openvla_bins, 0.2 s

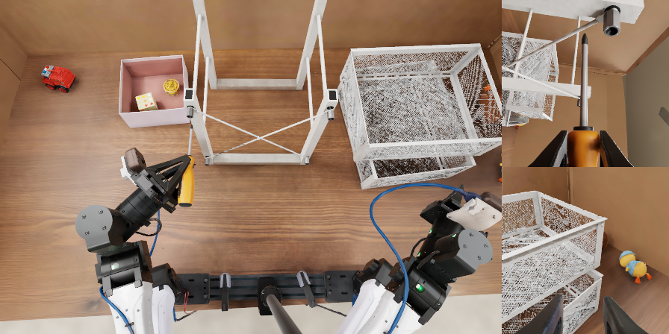R 446 58 657, 62 -65 43, 77 60 -21, 27. L -125 -6 611, 70 -69 20, -13 -39 -91, 21. Camera 893, 0 -34 -94

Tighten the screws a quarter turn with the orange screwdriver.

128 128 128 128 128 128 74 128 128 129 128 128 128 0
